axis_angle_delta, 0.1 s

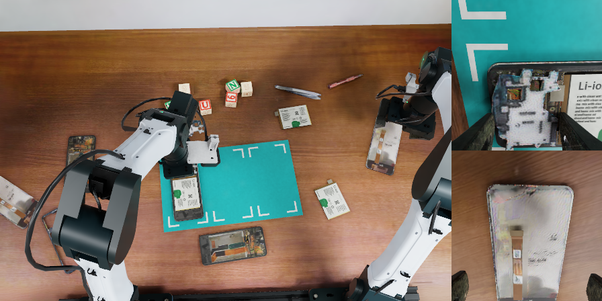R 400 -404 57, 0 0 -100, -36 -93 0, 84. L 328 134 27, 1 -3 -100, -99 -11 0, 45. Camera 37 46 907, 35 -3 -94, -3 -100 1

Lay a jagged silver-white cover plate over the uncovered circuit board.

right position: 0.0 0.0 0.0; rotation: 0.28 0.90 0.33 0.1; gripper: 8.5
left position: 0.0 0.0 0.0; rotation: -0.02 -0.63 0.78 0.2; gripper: 4.1
